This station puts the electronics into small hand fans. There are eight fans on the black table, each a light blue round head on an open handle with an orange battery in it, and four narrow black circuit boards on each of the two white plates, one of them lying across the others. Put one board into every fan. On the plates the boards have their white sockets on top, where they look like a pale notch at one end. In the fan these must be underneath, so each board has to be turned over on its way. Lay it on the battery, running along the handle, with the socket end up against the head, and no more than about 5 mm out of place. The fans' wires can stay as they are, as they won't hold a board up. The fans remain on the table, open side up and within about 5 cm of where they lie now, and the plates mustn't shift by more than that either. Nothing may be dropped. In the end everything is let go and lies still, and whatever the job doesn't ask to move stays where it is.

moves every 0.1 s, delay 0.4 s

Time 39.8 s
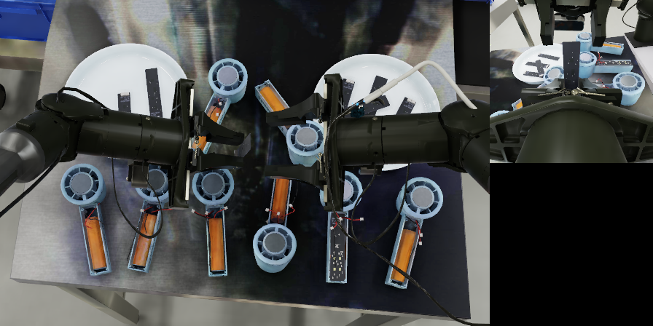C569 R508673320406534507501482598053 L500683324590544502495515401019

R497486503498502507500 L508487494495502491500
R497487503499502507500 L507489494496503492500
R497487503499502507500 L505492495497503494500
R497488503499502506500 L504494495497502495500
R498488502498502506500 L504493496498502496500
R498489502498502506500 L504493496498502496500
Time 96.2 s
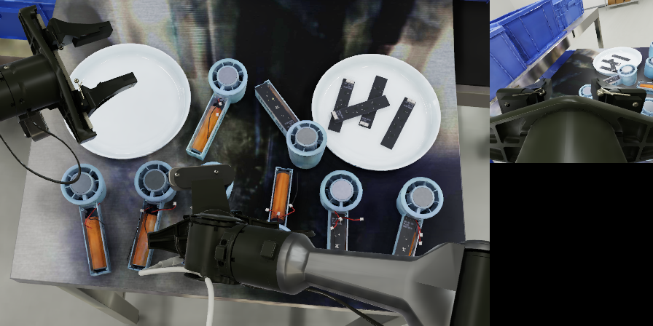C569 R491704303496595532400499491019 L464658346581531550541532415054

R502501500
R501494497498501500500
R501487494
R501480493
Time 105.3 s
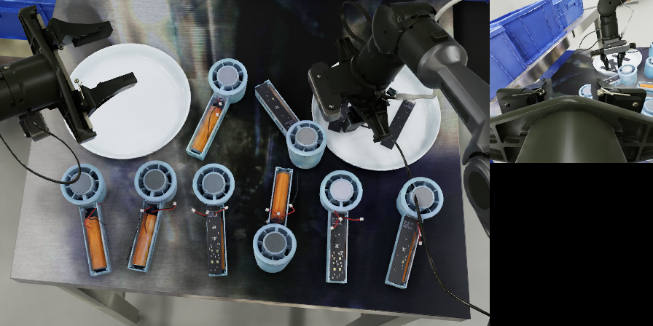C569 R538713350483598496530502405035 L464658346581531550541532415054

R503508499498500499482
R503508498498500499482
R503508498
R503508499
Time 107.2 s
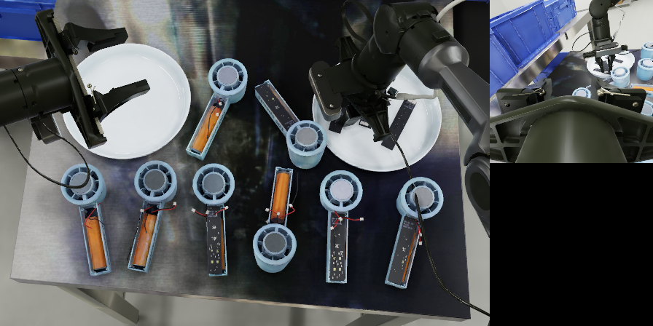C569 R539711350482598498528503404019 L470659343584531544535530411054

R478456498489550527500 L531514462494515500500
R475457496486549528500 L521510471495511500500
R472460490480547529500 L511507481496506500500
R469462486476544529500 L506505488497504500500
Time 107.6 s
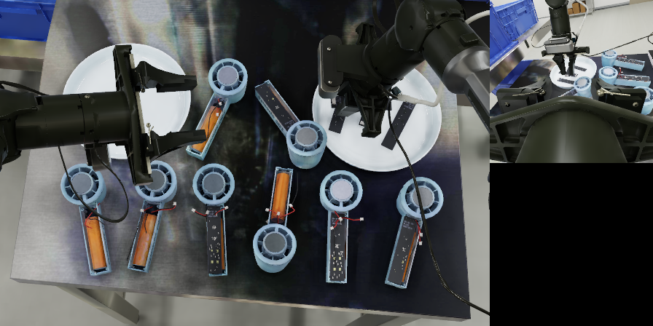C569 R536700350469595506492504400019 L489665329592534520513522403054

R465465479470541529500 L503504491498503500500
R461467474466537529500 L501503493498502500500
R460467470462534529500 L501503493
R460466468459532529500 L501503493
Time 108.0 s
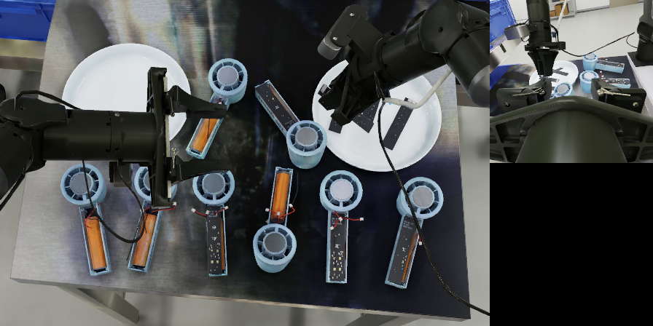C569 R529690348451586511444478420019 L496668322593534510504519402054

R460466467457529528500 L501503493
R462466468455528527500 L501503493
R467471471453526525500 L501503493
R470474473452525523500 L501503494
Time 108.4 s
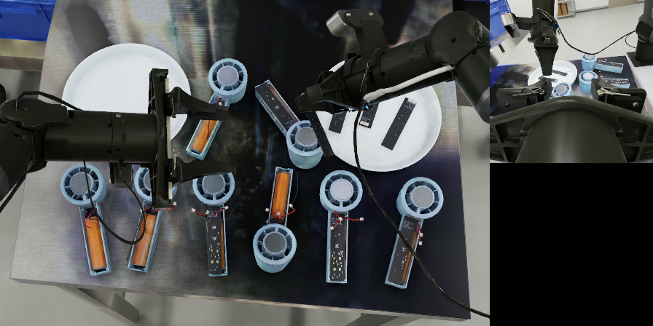C569 R522684342436576508428444459019 L496668322593535510503518402054

R474480477451524520500 L501501495
R477484480451524518500 L501500496
R481491482449523516500 L501500497
R483497484448523515500 L501499497
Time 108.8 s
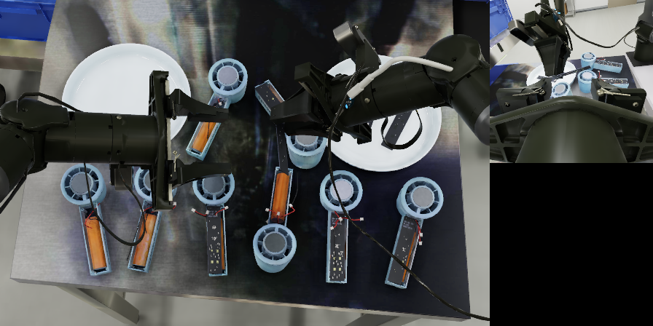C569 R511679331419559500443421524019 L496668321593535509503518402054

R486499487452521513500 L500499497
R487499490456519512500 L500499497
R489497493466514510500 L500499497
R491496494475510509500 L500499498
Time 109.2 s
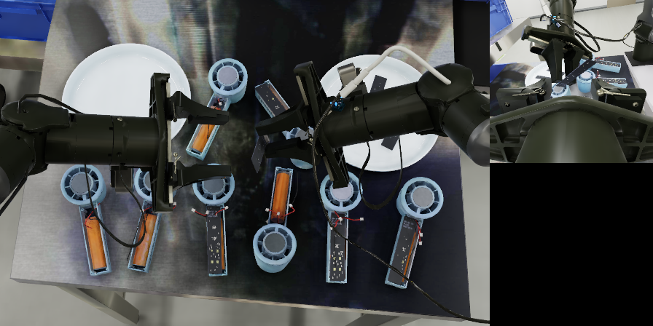C569 R506680325411546497468443575019 L496669321593535509503517402054

R492492495486505507500 L500499498
R493490496492502507500 L500499498
R493489496495500507500
R493488496496499507500
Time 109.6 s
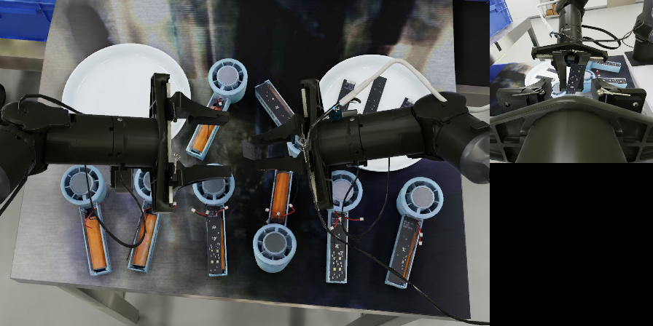C569 R505683321408540500490478597019 L496669321593535508502517401054

R493488496496499507500
R493488496496499507500
R493488496497499507500
R493488496497499507500
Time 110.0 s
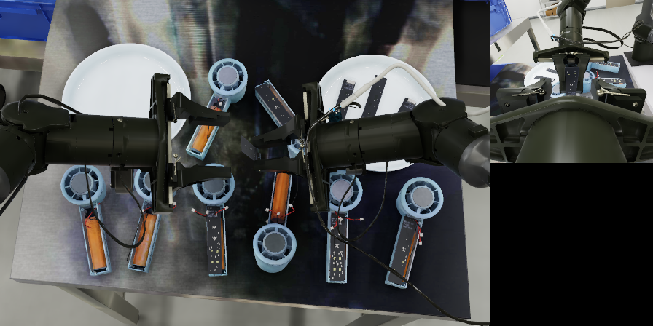C569 R505684321408540501494484599019 L496669320593535508502517401054

R493489496497499507500
R493489496497499506500
R493489495497499506500
R493489495497499507500
R493488495497499507500
R493488495497498507500
R493488495497498507500
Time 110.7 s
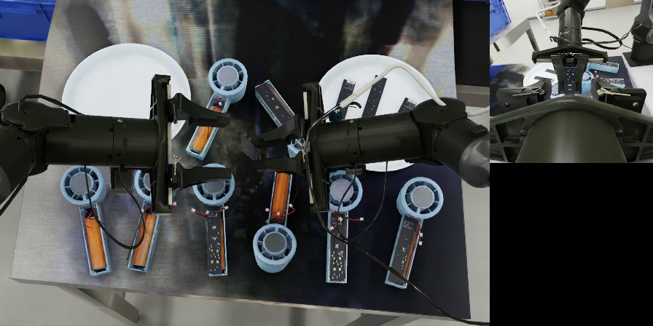C569 R504684321408539501495485599019 L496669320593535507502516401054

R493488495497498507500
R493488496497498507500
R493488496497498507500
R493487495497498507500
R493487495497498507500
R493487495497498507500
R493487495497498507500
R493487495497498507500
R493487496497498507500
R494488496498499506500
R496491497499499504500
R497493498499499503500
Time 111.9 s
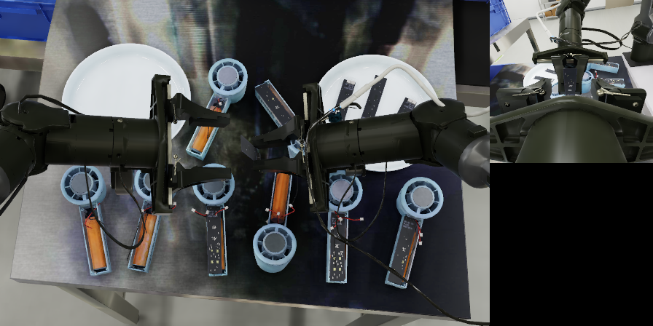C569 R504684321408539501495485599019 L496669320593535507502516401054

R497493498499499503500
R497493498499499503500
R497493498499499503500
R497493498500499503500
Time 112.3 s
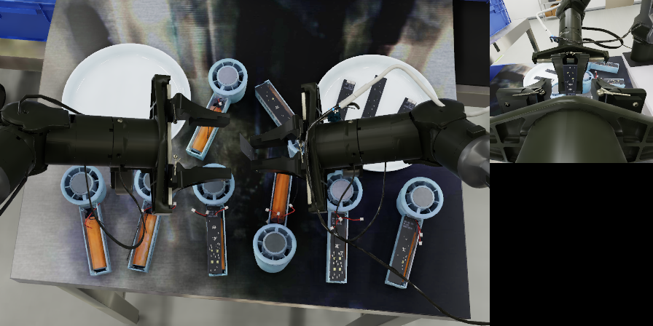C569 R503683321407537500495487599019 L496669320593535507502517401054

R497493498500499503500
R497493498500499503500
R497493498500499503500
R497493498500499503500 L503500502500500499500
R497494498 L505501504500500498500
R498496499 L510503506500500497500
R499497499 L514506507499501496500
R500498500 L515506507499501497500
L514504506
R500498500 L511501506501500498495
L507500506501500499495
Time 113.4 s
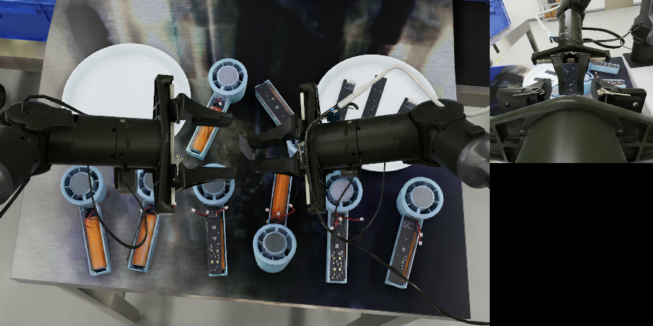C569 R503682320406535500495488599019 L497669320594534507501517401054

L505499506501499499493
L504499506501499499493
L503499505501499499493
L503500505501499500493
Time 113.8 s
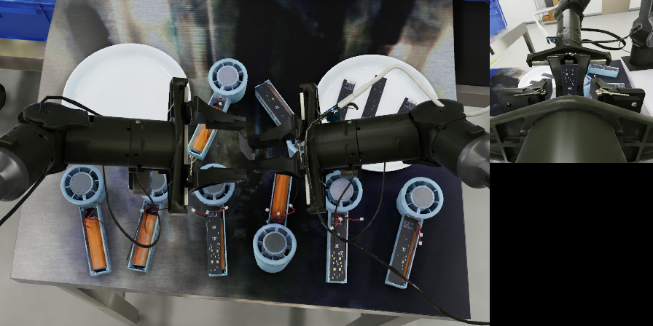C569 R503682320406535500495488599019 L501671320595531505500515401051

L503500505501500500493
L503500505501499500493
L502500505501499500493
L502499504501500500493
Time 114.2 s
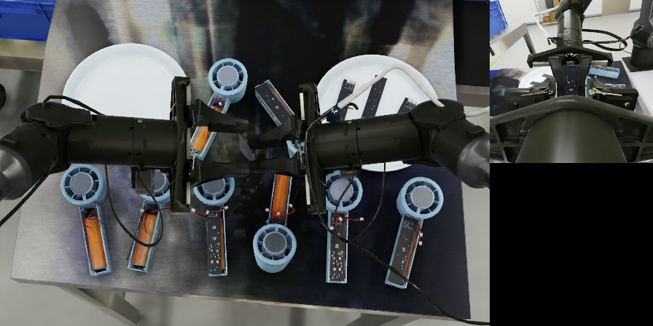C569 R503682320406535499495487599019 L502671321595531505500515401041

L502499504501500500493
L502499504501499500493
L502499504501499500493
L502500504501500500493
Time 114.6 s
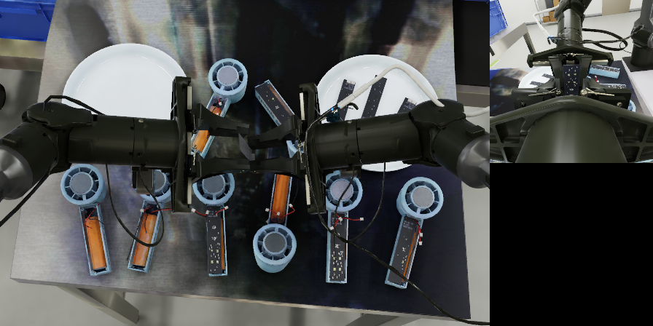C569 R503682320406534499495487599019 L502671321595531505500515401030

L502499504501500500493
L502499504501500499493
L502499504501499499495
L502499504501500500495
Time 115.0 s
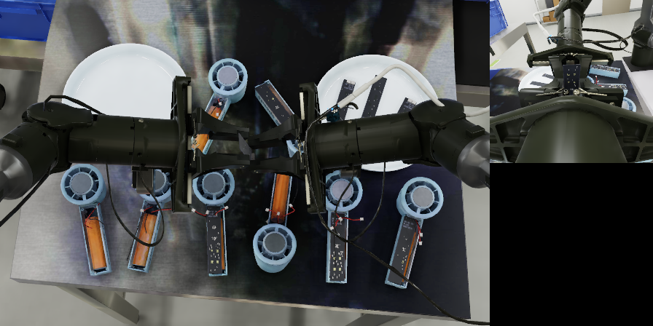C569 R503681320406534500495487599019 L502671321595531505500515401020

L502499504501500500507
L502499504
L502499504
L502499504
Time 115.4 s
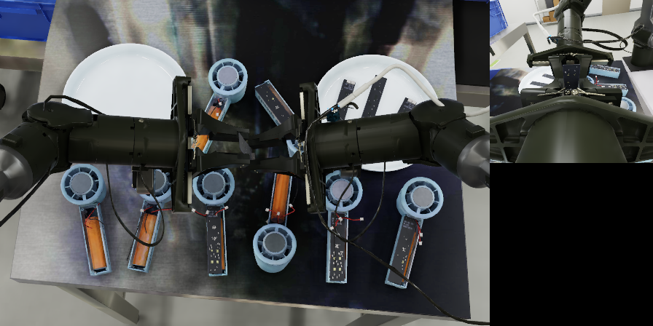C569 R503681320406534500495487599019 L502671321595531505500515401019

L502499504
L501499504
L501500503
R499500498 L501500502
R499500498
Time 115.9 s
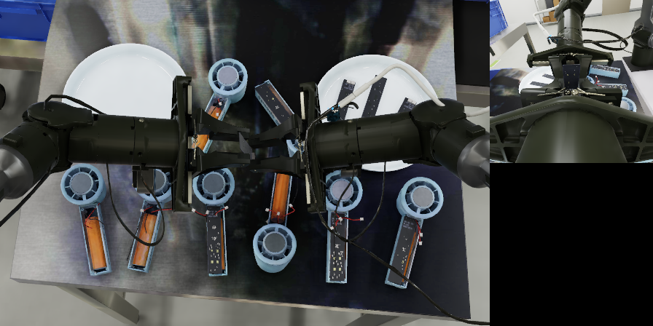C569 R503681320406534500495487599019 L502671321595531505500515401019

R499500498
R499500498
R499500498
R499500498
R499500498
R499500498
R499500498499499500517
R499500498499499500517
R499500499499500500510
R501501502
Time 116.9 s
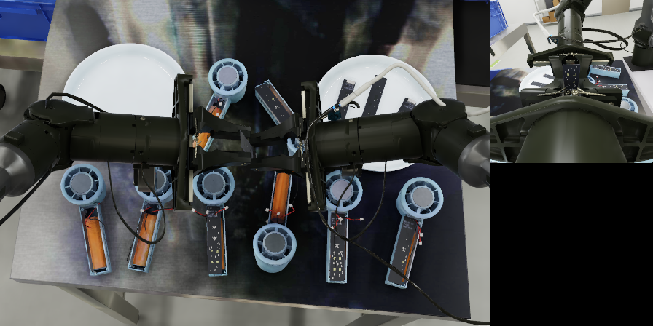C569 R503681321406535500496487599019 L502671321595531505500516401019

R502501503
R502501503
R502501503
R502501503
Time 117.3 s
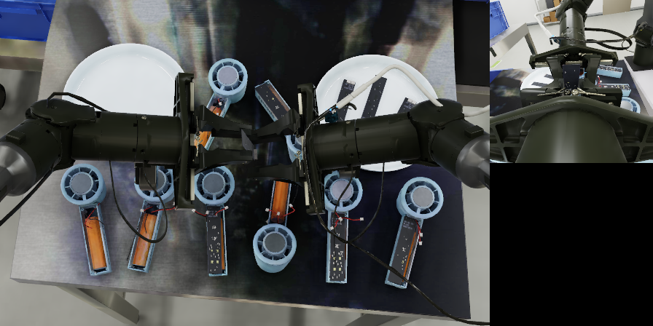C569 R502681320406534499494488599035 L503671322595531505500516401019

R503501503 L499499499
R503501503
R509500505503501497500 L496500494499501501500
R514499508506501495500 L493500489498502502500
R528503517513500485500 L493507473499507509500
R539508527519500477500 L492515460500512515500
R554514541527500466500 L490526445503519523500
R564519550532499459500 L487536435505523529500
R567528551533494454500 L478541436509525534500
R566535549532489452500 L469543442513524536500
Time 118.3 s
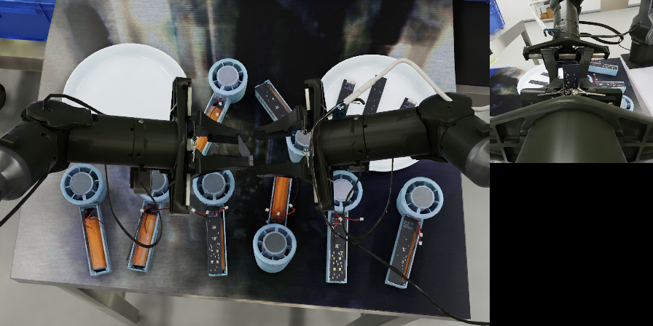C569 R505680320407538499492483598035 L502671320594533504498516401019

R565539546529484451500 L458541454518524538500
R565541546527480451500 L450538464522523538500
R567539548524480450500 L443530483528521538500
R570535551522480450500 L439524498533520538500
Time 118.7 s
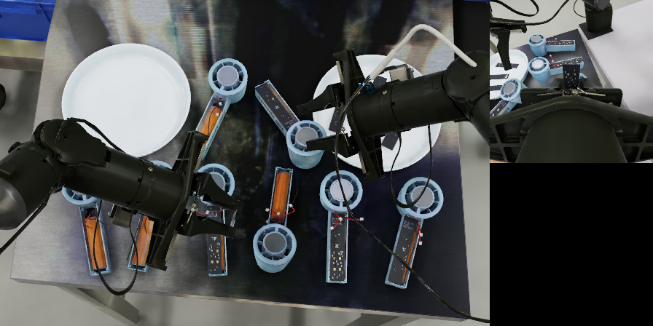C569 R524685332432572510469459586035 L498680297577561482464517408019

R567527552520482453500 L438520514537519537500
R563520552518483457500 L437519524539518535500
R548510545516487468500 L442520534541520533500
R534502539514489477500 L448520540542523531500
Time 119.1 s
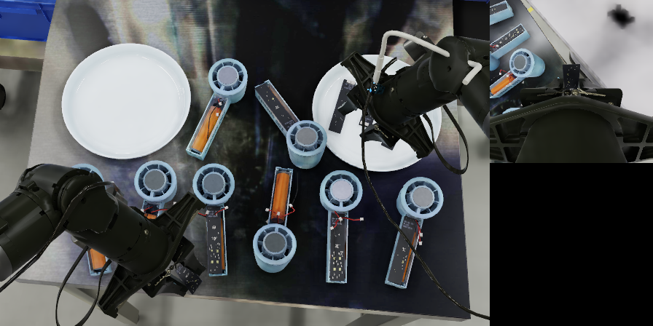C569 R544697341472595513430470565035 L483688283541590482433516428019

R520497532512492486500 L460518541538526527500
R511495528512493492500 L471514540535527522500
R508494525511495495500 L485508533527524515500
R507494524511495495500 L495504528521520510500
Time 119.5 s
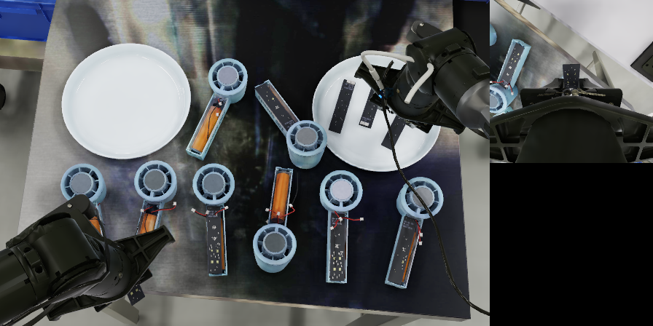C569 R561705348508598517414498552035 L463694284503599512414509450019

R507494524511495495500 L502500522514514506500
R507494524511495495500 L505499518510511504500
R507494524510495496500 L507498516508509503500
R507494524510495496500 L506499516508509503500
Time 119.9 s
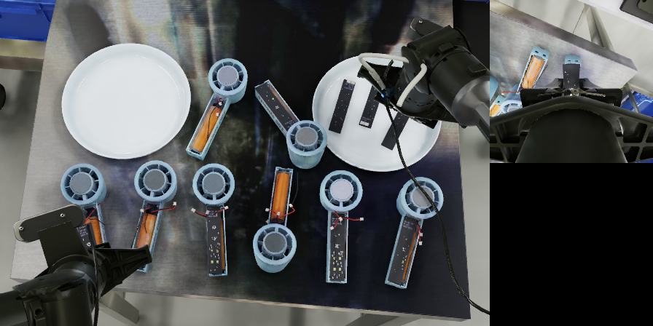C569 R563705350513597519413502550035 L452699290487592538405500469019

R507494524510494495500 L506499516508509503500
R508495523510494495500 L506499516508509503500
R508495522510495496500 L506499516508509503500
R508495522510495496500 L506499516508509503500
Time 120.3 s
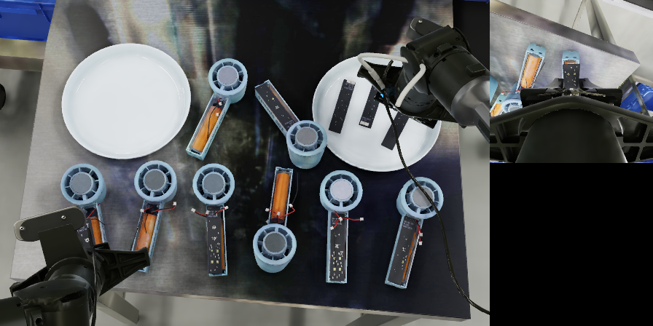C569 R563705350513597519413502550035 L451699292487589543404499473019

R508495523510494495500 L506499516507509503500
R508495522510494495500 L506499516507509503500
R508495522510495496500 L506499516507509503500
R508495523510495496500 L506499515507509503500
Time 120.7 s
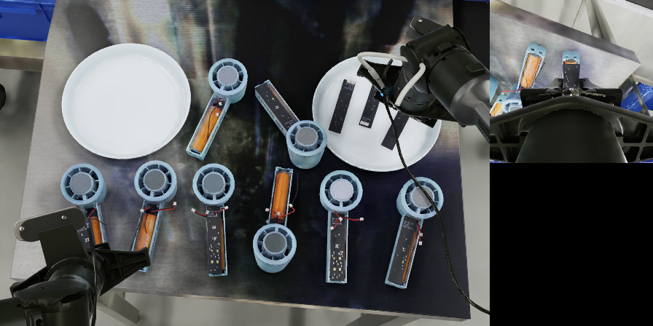C569 R563705350513597519413502550035 L451699292487589544404499474019

R508495523510494495500 L506499515507509503500
R508495522510494495500 L506499515507509503500
R508495522510495496500 L505499516507508503500
R508495522510495496500 L505499516507508503500
R508495523510494495500 L506499515507509503500
R508495523510494495500 L506499515507509503500
R508495522510495496500 L506499515507509503500
R508495522510495496500 L505499515507508503500
R508495523510494495500 L505499516507508503500
R508495523510494495500 L505499516507508503500
R508495522510495496500 L506499515507509503500
R508495522510495496500 L506499515507509503500
R508495523510494495500 L506499515507509503500
R509499522510494495500 L505501518508510504490
R511503522510494495500 L503504521508511506490
R513509524510494494500 L502509525508512507490
R515514526511493493500 L502512529508513507490
R514515526511493493500 L502512528508513506490
R513513525511493494500 L503511526507513506490
R510510523510493496500 L503508522506513505490
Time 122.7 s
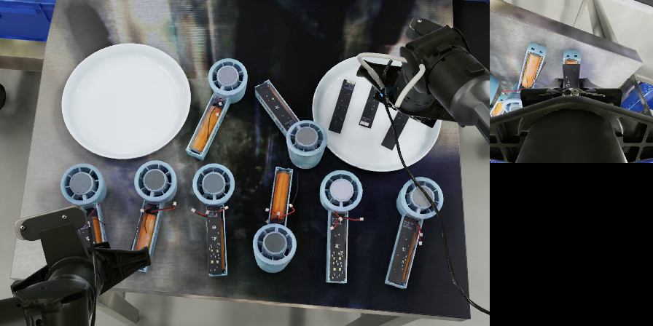C569 R563706350513597519413502550035 L451700293487589545403499475019

R509508522510493496500 L504507519505512505490
R508505521510494496500 L504506516504511504490
R508503521509494496500 L504505514504510504490
R508502520509494496500 L504505513505510504514
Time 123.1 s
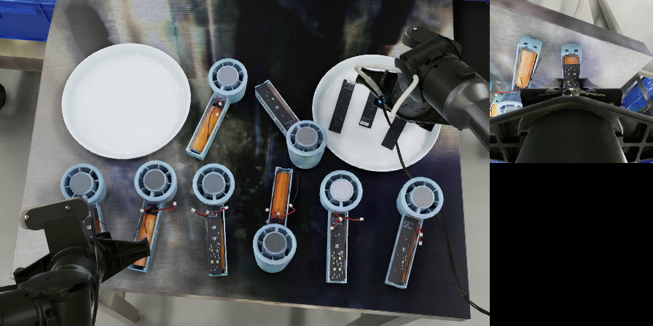C569 R565712352515597521412503548035 L450703297487587547403498477019

R508502519508494496500 L504504512505510505512
R508502519508494496465 L504504512505510504507
R508502518508494496465 L504504512504510504500
R508502517508494496480 L506498511504510504500
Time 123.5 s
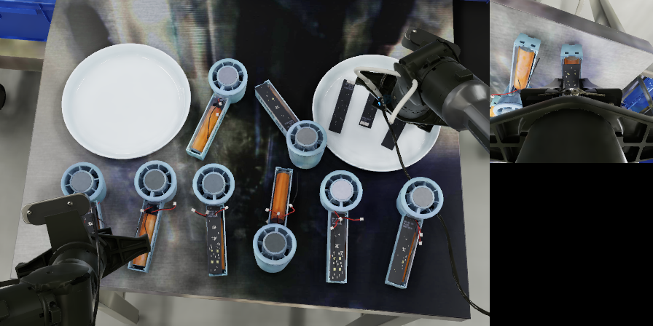C569 R565713352515596522412503548035 L450705299487587547403498477019

R508503517507494496482 L507493511505510504500
R508503517507494496482 L508485509506509503500
R509503517507494496482 L509478508507508503500
R509503517507494496490 L509479508506508503500
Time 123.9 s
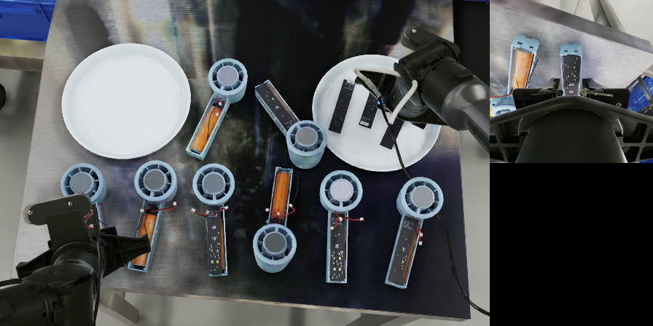C569 R564713353515596523412502548019 L450706299487587547403497478030

R508503517507494496490 L507483509506508503500
R509503517507494496490 L506489511506509503500
R509503517507494496490 L506493512506509504500
R509503517507494496490 L506495513506509504500
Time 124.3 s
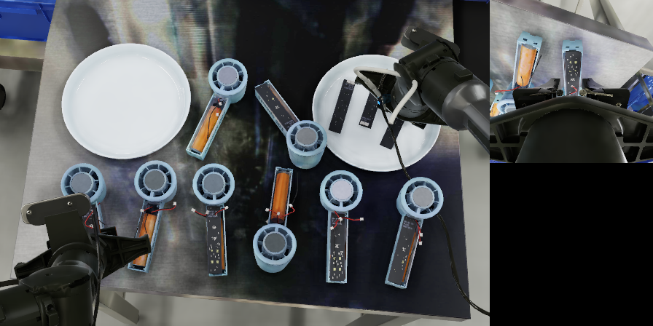C569 R564713353515596523412502548019 L451702298487587548403497478030

R509503517507494496490 L507495514506509503500
R508503517507494496490 L507496514506509503500
R508502516507494496490 L507496514507508503500
R508502516507494496490 L507496515507508503500
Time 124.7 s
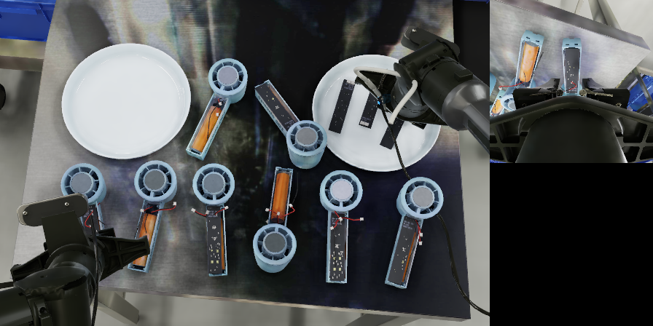C569 R564713353515596523412502548019 L451700297487587547403497478030

R507503516507494496490 L506496515507508503500
R507503515507494496490 L506495515507508503500
R507503515507494496490 L506496515507508503500
R507503515506495497490 L506496515507508503500
